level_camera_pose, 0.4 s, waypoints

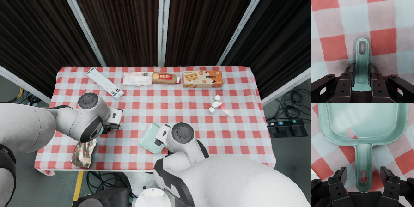R 81 838 114, 0 100 -1, 53 1 85, 55. L -239 865 238, 0 100 0, -14 0 -99, 20. Camera 886, -1 92 39, 100 1 0
R520709278500600499553501585055 L440716310500600500486500401020

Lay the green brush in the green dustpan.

R527690281500600499553500585055 L452699305504600498479499402000
